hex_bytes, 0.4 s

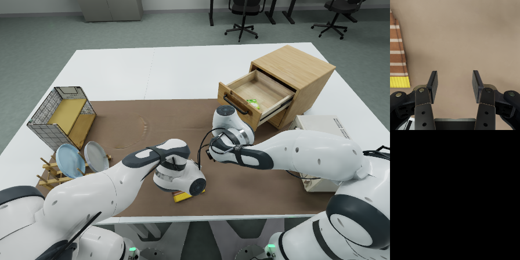R 104 837 506, 0 100 0, 93 0 37, 48. L -137 795 532, -40 48 78, 18 87 -45, 12. Camera 956, -1 77 64, 100 2 0

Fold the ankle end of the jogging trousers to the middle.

8008008008008008007267F9AC06F686B7F37F7FEC
